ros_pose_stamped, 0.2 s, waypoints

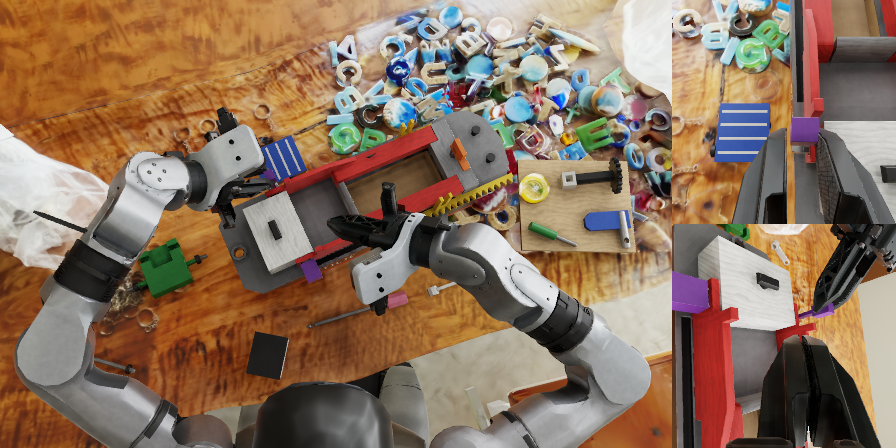R 274 4 160, 28 86 -44, 62 19 76, 0. L 340 93 132, 30 -64 -71, -90 -43 0, 13. Camera 117 -2 846, 23 1 -97, 4 -100 0
right_pose: {position: {x: 0.2745, y: 0.0037, z: 0.1600}, orientation: {x: -0.360, y: -0.767, z: -0.526, w: 0.068}}
right_gripper: {position: 0.0000}
left_pose: {position: {x: 0.3405, y: 0.0932, z: 0.1324}, orientation: {x: 0.782, y: -0.494, z: 0.321, w: 0.204}}
left_gripper: {position: 0.0129}

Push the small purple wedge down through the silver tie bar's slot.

right_pose: {position: {x: 0.2593, y: -0.0001, z: 0.1541}, orientation: {x: -0.348, y: -0.775, z: -0.523, w: 0.069}}
left_pose: {position: {x: 0.3395, y: 0.0951, z: 0.1245}, orientation: {x: 0.788, y: -0.492, z: 0.312, w: 0.202}}
left_gripper: {position: 0.0000}
